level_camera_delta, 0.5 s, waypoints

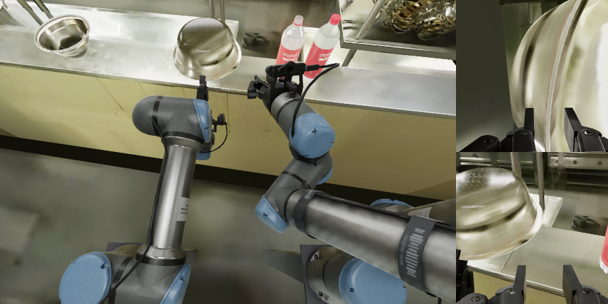R 97 508 446, -20 45 87, 98 6 19, 31. L -100 656 581, 7 -65 75, 6 76 65, 25. Camera 750, -1 92 39, 100 1 0

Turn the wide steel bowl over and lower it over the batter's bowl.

R500500500500500500499 L496529461499500500501
